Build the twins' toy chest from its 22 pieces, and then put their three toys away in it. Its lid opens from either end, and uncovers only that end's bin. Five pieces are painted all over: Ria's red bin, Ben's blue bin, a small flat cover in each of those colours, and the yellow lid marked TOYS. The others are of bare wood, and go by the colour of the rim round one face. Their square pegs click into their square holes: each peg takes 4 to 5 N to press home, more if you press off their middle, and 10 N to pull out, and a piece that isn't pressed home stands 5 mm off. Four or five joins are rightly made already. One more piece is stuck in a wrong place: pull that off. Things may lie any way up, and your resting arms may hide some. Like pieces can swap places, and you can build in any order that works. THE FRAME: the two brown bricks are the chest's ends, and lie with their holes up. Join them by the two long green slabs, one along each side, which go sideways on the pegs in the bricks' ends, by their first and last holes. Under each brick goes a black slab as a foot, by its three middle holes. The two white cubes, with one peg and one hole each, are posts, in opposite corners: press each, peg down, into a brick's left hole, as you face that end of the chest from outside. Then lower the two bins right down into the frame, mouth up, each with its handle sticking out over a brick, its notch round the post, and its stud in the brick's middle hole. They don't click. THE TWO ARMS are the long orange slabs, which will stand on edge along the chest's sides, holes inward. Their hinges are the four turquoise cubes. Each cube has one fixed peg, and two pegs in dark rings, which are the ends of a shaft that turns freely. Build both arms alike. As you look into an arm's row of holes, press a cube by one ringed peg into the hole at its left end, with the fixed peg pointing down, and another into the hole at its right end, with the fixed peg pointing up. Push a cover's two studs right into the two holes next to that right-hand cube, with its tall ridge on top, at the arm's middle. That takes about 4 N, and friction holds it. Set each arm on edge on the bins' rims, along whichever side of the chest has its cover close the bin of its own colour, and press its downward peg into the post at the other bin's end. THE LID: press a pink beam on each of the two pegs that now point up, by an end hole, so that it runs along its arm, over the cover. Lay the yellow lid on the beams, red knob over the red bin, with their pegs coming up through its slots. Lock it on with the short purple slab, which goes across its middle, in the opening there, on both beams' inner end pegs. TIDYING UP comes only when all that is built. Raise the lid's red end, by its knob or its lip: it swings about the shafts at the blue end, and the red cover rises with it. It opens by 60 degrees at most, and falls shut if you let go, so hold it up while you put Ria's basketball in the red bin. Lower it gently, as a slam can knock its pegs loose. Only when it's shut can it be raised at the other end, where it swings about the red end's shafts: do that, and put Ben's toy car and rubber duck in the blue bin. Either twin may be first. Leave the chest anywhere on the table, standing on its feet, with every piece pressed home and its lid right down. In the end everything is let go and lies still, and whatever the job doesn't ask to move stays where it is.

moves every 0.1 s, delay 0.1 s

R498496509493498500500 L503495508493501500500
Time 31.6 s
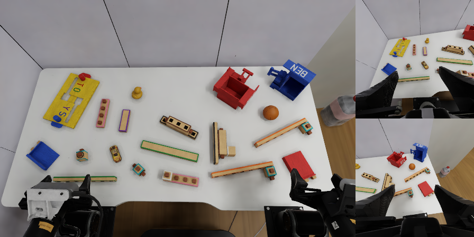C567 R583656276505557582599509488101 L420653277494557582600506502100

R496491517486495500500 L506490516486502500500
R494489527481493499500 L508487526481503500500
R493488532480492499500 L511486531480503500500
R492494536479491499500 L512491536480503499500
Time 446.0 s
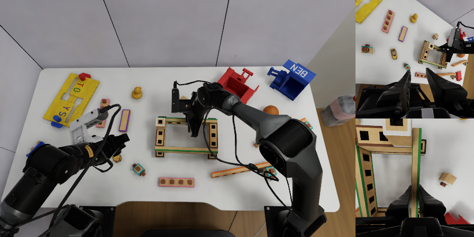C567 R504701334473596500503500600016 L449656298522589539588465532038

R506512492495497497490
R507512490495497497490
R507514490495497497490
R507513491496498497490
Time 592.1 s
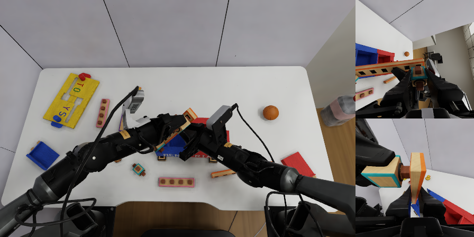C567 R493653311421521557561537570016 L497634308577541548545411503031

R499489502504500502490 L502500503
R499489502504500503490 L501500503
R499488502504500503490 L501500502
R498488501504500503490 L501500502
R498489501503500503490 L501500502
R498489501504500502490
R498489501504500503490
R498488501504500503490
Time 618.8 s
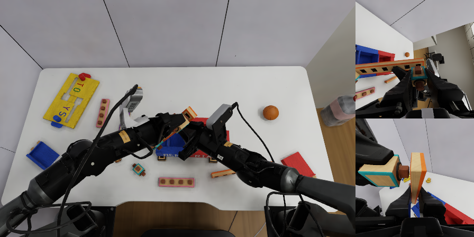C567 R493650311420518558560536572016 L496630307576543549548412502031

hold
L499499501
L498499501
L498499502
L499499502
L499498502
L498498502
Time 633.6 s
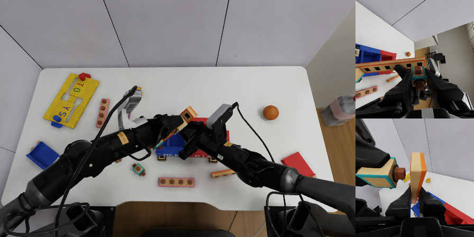C567 R493650312421518558560536571016 L495631307575544549549413503031

L503497504
L502497505
L502496504
L501495504
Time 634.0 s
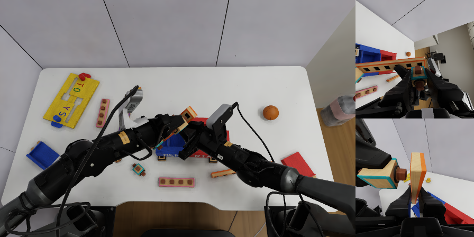C567 R493650312421518558560536571016 L496631307575545549550413503031

L501495503
L501495503
L500496503
L500496504
L500496504
L500496504
L500496504
L501496503
L501496503
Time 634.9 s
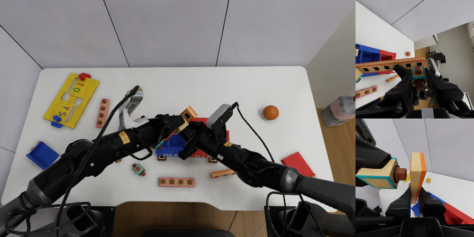C567 R493650312421518558560536571016 L496631307575544548550413502031

L500496503
L500496504
L500496504
L500496504
L500496504
L500496503
L501496503
L501496503
L500496504
L500496504
L500496504
L500496504
L500496504
L499498500
L497500496
L497500497
L496497501
L496492505
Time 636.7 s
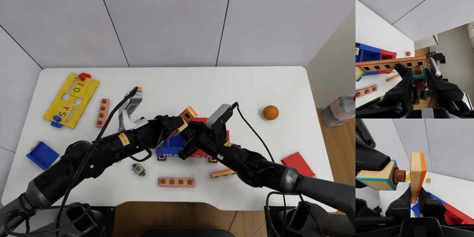C567 R493650312421518558560536571016 L495632306575545549549413503031

L498492504
L502493501
L503496502
L502497505
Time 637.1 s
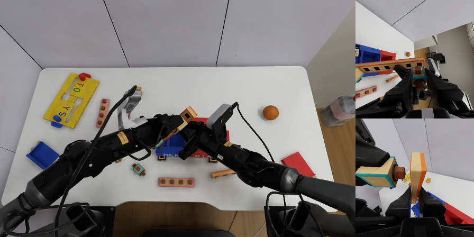C567 R493650312421518558560536571016 L495631307575544549549413503031

L502497505
L502497504
L501496503
L501496503
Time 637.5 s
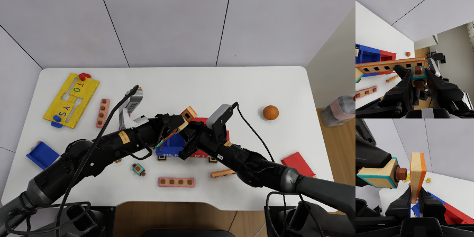C567 R493650312421518558560536571016 L496631307575544549550413502031

L500496503
L500496503
L500496503
L501496503
L501496503
L500496503
L500496504
L500496504
L501496503
L501496503
L500496503
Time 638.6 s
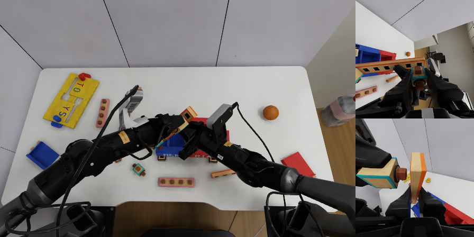C567 R493650312421518558560536571016 L496631307575544549550413502031

L500496503
L500496503
L500496503
L500496503
L500496503
L500496503
L500496503
L501496503
L501496503
L500496503
L500497503
L500497503
L499499499
L498501495
L497501496
L496498499
L496494503
L498495502
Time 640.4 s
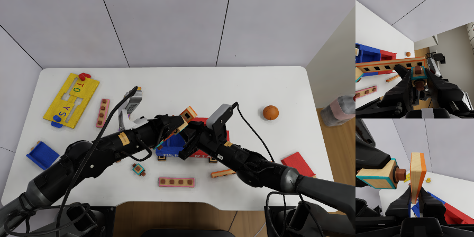C567 R493650312421518558560536571016 L495631307575544549549413503031

L502495499
L503497500
L502498503
L502498504
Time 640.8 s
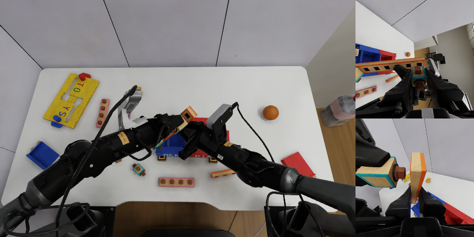C567 R493650312421518558560536571016 L495631307575544549549413503031

L502497503
L501497503
L501497502
L500497502
